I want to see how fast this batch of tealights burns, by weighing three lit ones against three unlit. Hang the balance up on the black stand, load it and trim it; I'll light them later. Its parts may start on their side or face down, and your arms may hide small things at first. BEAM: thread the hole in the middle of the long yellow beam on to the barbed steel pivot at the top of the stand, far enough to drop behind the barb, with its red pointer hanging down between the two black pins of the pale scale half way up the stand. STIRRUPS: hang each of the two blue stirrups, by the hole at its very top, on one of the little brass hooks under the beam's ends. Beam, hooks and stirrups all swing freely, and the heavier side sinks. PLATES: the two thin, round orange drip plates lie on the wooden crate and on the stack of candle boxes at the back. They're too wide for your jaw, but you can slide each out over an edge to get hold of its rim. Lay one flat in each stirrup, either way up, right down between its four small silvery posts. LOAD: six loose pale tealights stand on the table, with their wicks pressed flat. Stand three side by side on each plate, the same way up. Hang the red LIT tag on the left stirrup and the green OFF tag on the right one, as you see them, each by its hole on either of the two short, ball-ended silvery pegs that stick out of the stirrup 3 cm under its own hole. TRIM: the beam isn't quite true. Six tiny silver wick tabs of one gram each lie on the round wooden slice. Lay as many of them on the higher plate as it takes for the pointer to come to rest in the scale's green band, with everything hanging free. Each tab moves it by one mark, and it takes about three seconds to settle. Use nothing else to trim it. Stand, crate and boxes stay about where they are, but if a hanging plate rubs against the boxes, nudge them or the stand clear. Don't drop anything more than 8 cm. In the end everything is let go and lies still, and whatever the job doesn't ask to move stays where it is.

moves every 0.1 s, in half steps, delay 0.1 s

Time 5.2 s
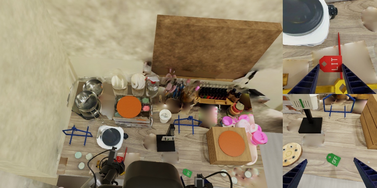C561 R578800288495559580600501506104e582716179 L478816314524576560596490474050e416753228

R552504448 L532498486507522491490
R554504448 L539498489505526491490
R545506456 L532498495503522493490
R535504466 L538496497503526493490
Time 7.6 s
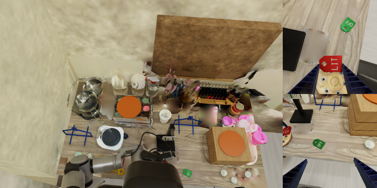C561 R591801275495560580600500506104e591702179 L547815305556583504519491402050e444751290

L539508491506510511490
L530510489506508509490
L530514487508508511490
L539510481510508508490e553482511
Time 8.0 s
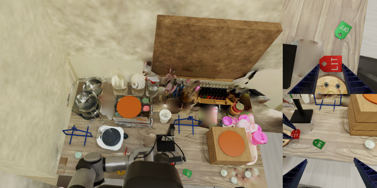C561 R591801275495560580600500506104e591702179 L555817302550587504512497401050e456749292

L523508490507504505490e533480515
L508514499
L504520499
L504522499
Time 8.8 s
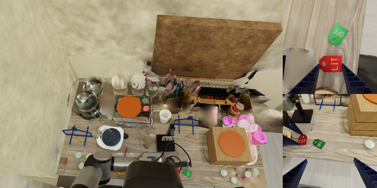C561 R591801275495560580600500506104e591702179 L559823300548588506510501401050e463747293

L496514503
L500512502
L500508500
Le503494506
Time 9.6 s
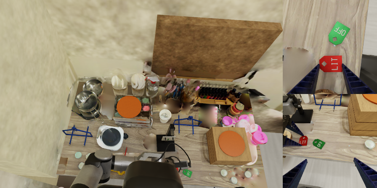C561 R591801275495560580600500506104e591702179 L559825300547588506510501401050e464746294

L500500500500500500520
L500500500500500500520
L500500500500500500517
hold
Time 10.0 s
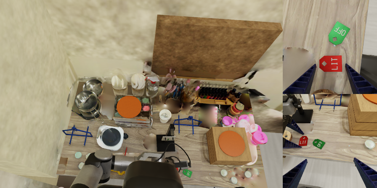C561 R591801275495560580600500506104e591702179 L559825300547588506510501401068e463745295

L492482499e489486518
L482464499e478480526
L465454498503504504500
L454456492501506506500
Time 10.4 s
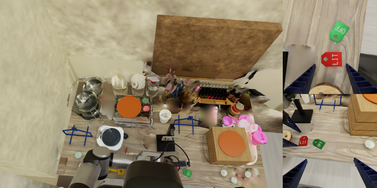C561 R591801275495560580600500506104e591702179 L554820300546589506510501401069e460743298

L444468492500508510490
L436484493500510514490
L432490496501512516493
L430494494501512516484
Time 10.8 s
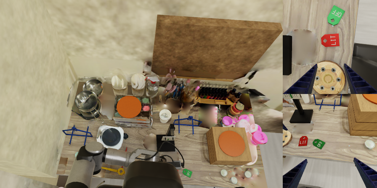C561 R591801275495560580600500506104e591702179 L541816299537593503503502400060e453739302

L430494496503510516485
L430494494501512518491
L430496494501512518489
L431496498501512518490
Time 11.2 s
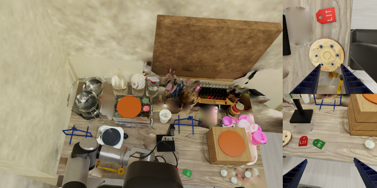C561 R591801275495560580600500506104e591702179 L526815298525597502496503400042e447735305

L428498496501512518494
L428498496503510516500
L428500492501510516500e467496500
L430500494499512516500
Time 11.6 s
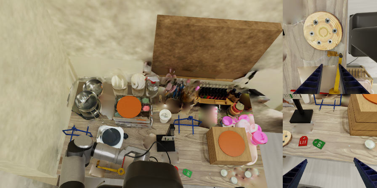C561 R591801275495560580600500506104e591702179 L510815298513599501487503401036e442732307

L461500495499506508500
L465502496501504506500
L459502495499504508500
L455504496499504508500
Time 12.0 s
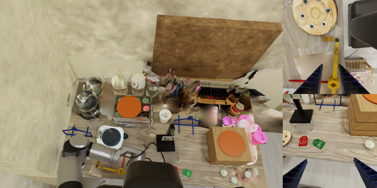C561 R591801275495560580600500506104e591702179 L501815297506600501483502401036e438731307

L467502496499504506500
L473502495499504506500
L483502497
L485502496
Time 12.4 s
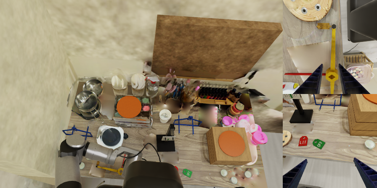C561 R591801275495560580600500506104e591702179 L496815297502600500481501402036e435730307

L486500498500502502500
L485500496
L487500496500502502500
L487502498
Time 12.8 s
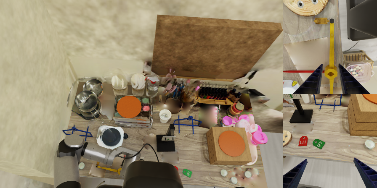C561 R591801275495560580600500506104e591702179 L493815296501600501480501402036e433730307

L487502498498502502500
L489502498
L496500499
hold
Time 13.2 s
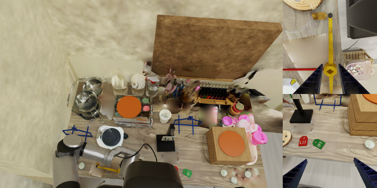C561 R591801275495560580600500506104e591702179 L491816296500600500479500402036e432730306

Le499508494
Le499508494
hold
hold
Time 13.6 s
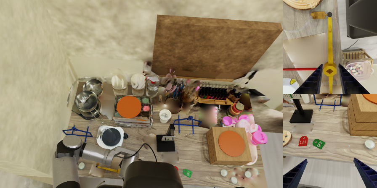C561 R591801275495560580600500506104e591702179 L491816296500600500479500402036e431731306

hold
L498518500
L496534501
L496542499
L498540498
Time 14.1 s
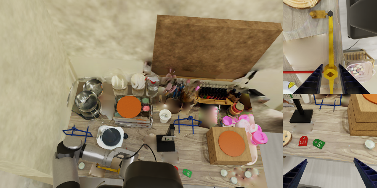C561 R591801275495560580600500506104e591702179 L491821297500600500479500402036e431732305

L498532498
L498524498
L500512500500500502464
L500504500500500502464
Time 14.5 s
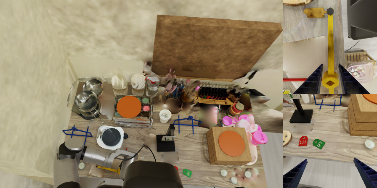C561 R591801275495560580600500506104e591702179 L491825296500600500479500402023e432734303

L500500500500500500478
L498502500500500500489
L498488500500500500489
L498476500500500500489
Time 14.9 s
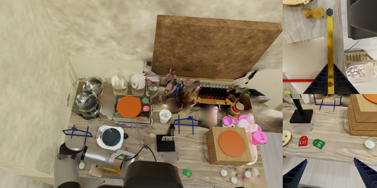C561 R591801275495560580600500506104e591702179 L490825296500600500479500402012e432734304

L500464502
L502460502
L502464502
L502470502
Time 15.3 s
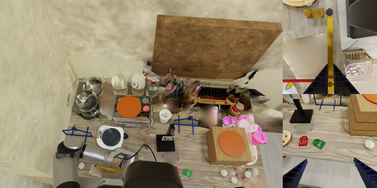C561 R591801275495560580600500506104e591702179 L490818296500600500479500402012e431732305

L503482504
L503492504e499506496
Le499508496
hold
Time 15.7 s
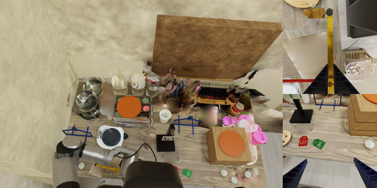C561 R591801275495560580600500506104e591702179 L490816296499600500479500402012e431731305

hold
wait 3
L507488505499492496490
L512474510499486494490
L518458521498478488490
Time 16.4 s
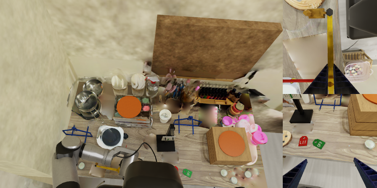C561 R591801275495560580600500506104e591702179 L492813297502600499484500401012e430730305

L523446526497472484490
L520452531499468482490
L513462530499468482490
L505472530496466487490
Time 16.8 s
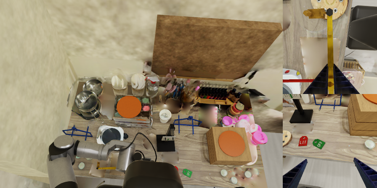C561 R591801275495560580600500506104e591702179 L496804303514599500506499400012e425727305

L507472529496466487490
L507474531498466486490
L505474532498466486490e473504482
L507474529496466487490e477508482
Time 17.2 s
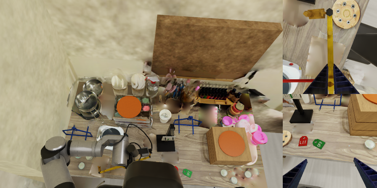C561 R591801275495560580600500506104e591702179 L497798309524597502530494405012e419726303

L507476529496464487490
L505476532496464487490
L505476530496466487490
L507476529498466486490
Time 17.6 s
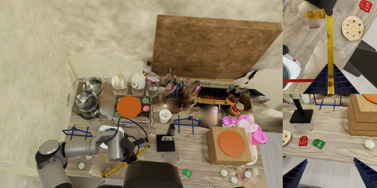C561 R591801275495560580600500506104e591702179 L499793315532595506553487416012e415727300

L507476529498466486490
L507476529498466486490
L505476530498466486490
L505478528496466487490
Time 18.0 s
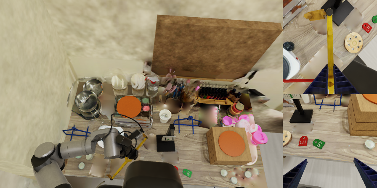C561 R591801275495560580600500506104e591702179 L500788320539591513570479432012e412728298

L505478528496466487490
L505480528498466486490
L504480526498466488490
L504480524498466488490
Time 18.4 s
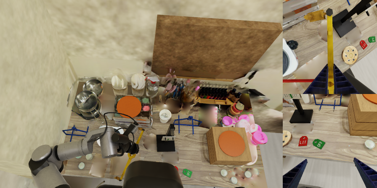C561 R591801275495560580600500506104e591702179 L501784326543588521583471453012e410729295

L504480524498466486490e499522484
L506482521498466486490e501526482
L506482521498466486490
R490492510504496497500 L505482519498468486490
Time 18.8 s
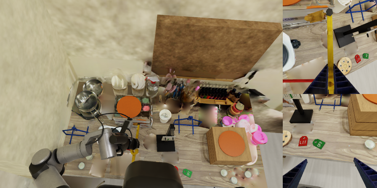C561 R591801275495560580600500506104e591702179 L502780331545584531589462475012e410733292

R479482520509490494500 L503484520498466486490
R463470535514484489495 L503484518498468486490
R455464544518480487495 L505486515500470488490
R465470534515486491500 L504490511501480492490
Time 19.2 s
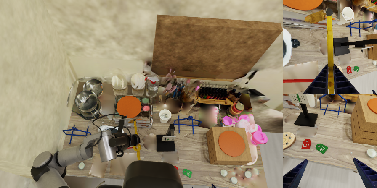C561 R585796280491554584598492516100e590704179 L502777335544580541588453498012e412737290

R465472532515486491485 L505492507499482492490
R454466538518482487485 L502490512498474490490
R457468534515486491492 L504490510498480490490
R457470532515486491484 L503492508498480490490
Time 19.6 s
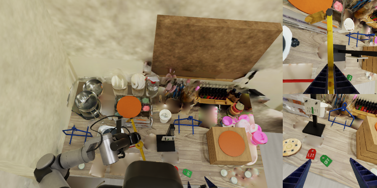C561 R578790286486546588595483524086e588707178 L503776337542578546585448511012e414740289

R450468537518482487485 L502490512500474490490
R455472534514484489491 L505492507499480492490
R453472533514484489483 L505494505499480492490e522524488
R445470534516482487484 L504492510500476490490e524528486
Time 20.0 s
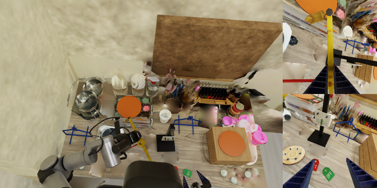C561 R569785293479538590590471533065e587711179 L504774340538576553578443525012e417744288

R451472531515486491491 L505492505498480490490
R450474529513486492482 L503494506498480490490
R443472532514482487483 L501492508500476490490
R445472532514482489490 L503494504500478490490
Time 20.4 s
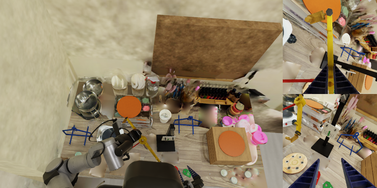C561 R558780299471531590583461540041e588717181 L504772341535573559568437538012e422748286

R445474532515484491495 L504496501498482490490
R441474533514482489500 L502498502499480492490
R441472533515482491500 L503496504501480492490
R441476535514482489500 L506498499499486494490
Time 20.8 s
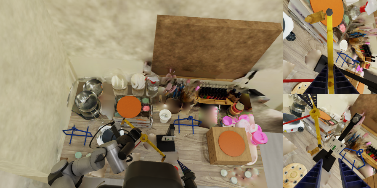C561 R547775305462525589574451545036e590724185 L504771342530571564557433547012e426751284

R439480537514482487500 L502498500499490496490
R441480537512484490500 L502498502499492496490e501496506
R465486522507490495500 Le495492509
R475494521507490493500
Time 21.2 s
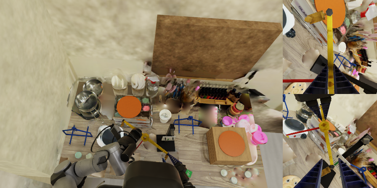C561 R537772312455521587566443548036e593732192 L505771342528571565553432551012e428751284

R474500525507490491500
R474500525507490491500
R477500520507492493500
R482502515505492493500
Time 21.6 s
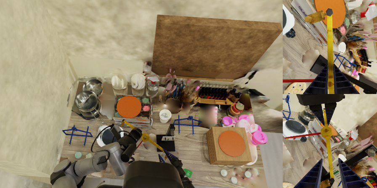C561 R532771316450520585559437550036e595736198 L505771342528571565553432551012e427751285

R490502510503496495500 Le491490508
R491500508501496496500 Le490488510
R491502508501496496500
R490500510503496495500
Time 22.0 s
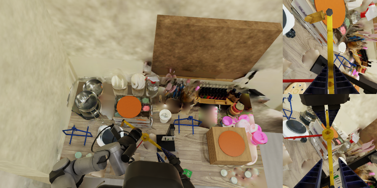C561 R530772318448520583556434550036e596739201 L505771342528571565553432551012e426750286

R492502510
R492502510501496496500
R493502507
R496500503 Le493492507
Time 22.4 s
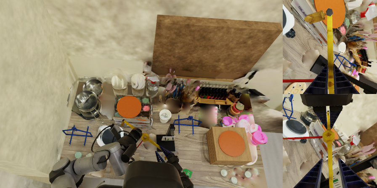C561 R529772320447520582553432551036e597740204 L505771342528571565553432551012e426749286

R498502500 Le493492507
hold
hold
hold
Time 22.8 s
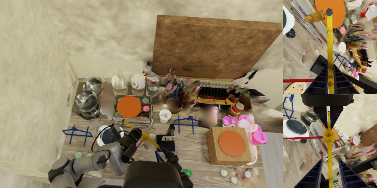C561 R528772320447520582553432551036e597741205 L505771342528571565553432551012e425749287

R490504514
R482508525
R479506530
R482506525
R487504520
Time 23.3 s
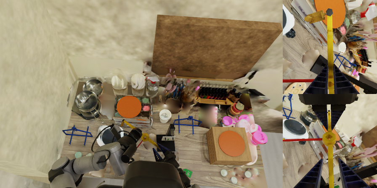C561 R525773325447520582553432551036e596745210 L505771342528571565553432551012e425749287

R489504516
R490504514
R492504512
R494502511
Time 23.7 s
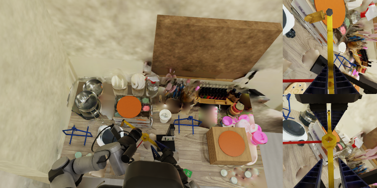C561 R523774328447520582553432551036e594748213 L505771342528571565553432551012e425749287

R493502509
R493502509
R493502509
R495502507
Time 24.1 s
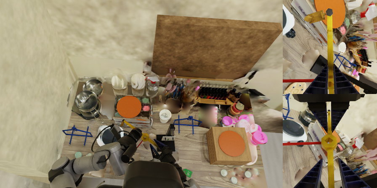C561 R522775330447520582553432551036e594749215 L505771342528571565553432551012e425749287

R496500503500500500464
R498500500500500500464
R498498500500500500478
R498498500500500500489
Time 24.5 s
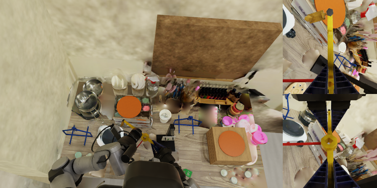C561 R522775330447521582553432551013e593750215 L505771342528571565553432551012e425748287

R500498500500500500489
R500498500500500500488
L500498500500500500524
L500498500500500500524
L500500498500500500519
R498496500
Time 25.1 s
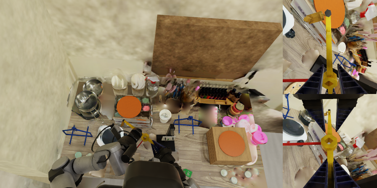C561 R522776330447521582553432551013e593750215 L505771342528571565553432551034e425748287

R498496500 L494488487
R498496500 L488476476e490488510
L487470472e488484512
L487472474
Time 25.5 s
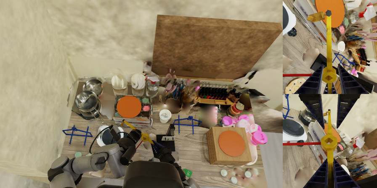C561 R522775330447521582553432551013e593750215 L503767339528571565552432551034e425747288

L493484483
L497496494
hold
hold
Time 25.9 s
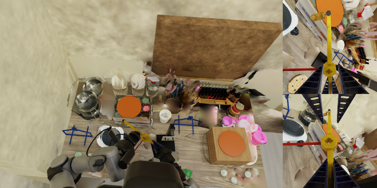C561 R522775330447521582553432551013e593750215 L503765336529571565553432551034e422745288

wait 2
L481502505496504499500
L464504512491508497500
L440504519491510497500
L430506518491514497500e404456460
L434506518494510499500e418458459
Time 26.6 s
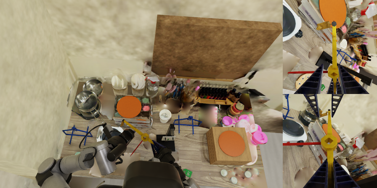C561 R522775330447521582553432551013e593750215 L493766338536574557557434550034e410741283

L433504514498510498500
L430506506500512498500
L426508507500508500500
L429502502504508501500
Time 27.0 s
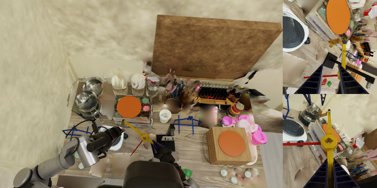C561 R522775330447521582553432551013e593750215 L480766340542574553560434545034e395731272

L427494499509508503500
L440496496509504503500
R510496498506496497490 L455496498506504501500e479480449
R520490497511492492490 L462494494506506501500
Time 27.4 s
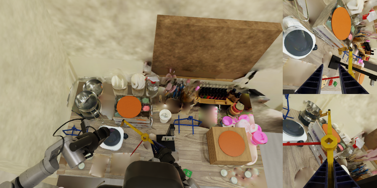C561 R522774330446519582552431551013e596748216 L469765339544571554564432537034e387724261

R535488494518488487490 L472496501
R545484490524482484490 L490502500
R551484489527482481490
R551484489527482481490
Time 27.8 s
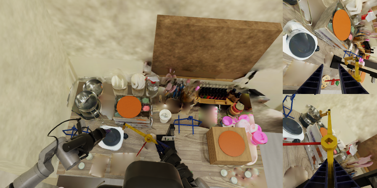C561 R529769328438512578539418543013e604742216 L465765339544571555564432535034e385722257

R549484489526482483490
R552484493527482483490
R554484493527482481490
R554484493527482481490
